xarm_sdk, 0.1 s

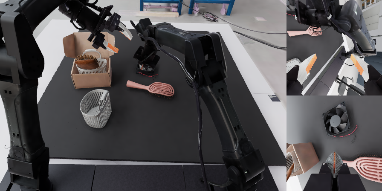R 524 -13 97, 39 20 -90, -35 -87 -35, 0. L 362 66 311, -3 -80 -60, -39 -55 74, 89. Camera -206 0 627, 71 -2 -70, -1 -100 2
right.set_servo_cartesian([524.0, -12.7, 96.7, -158.8, -15.8, -28.1])
right.set_gripper_position(0)
left.set_servo_cartesian([361.9, 65.9, 311.4, 129.2, -17.1, -15.7])
left.set_gripper_position(843)

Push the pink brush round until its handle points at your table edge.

right.set_servo_cartesian([523.8, -11.5, 45.5, -159.1, -15.6, -28.1])
left.set_gripper_position(847)
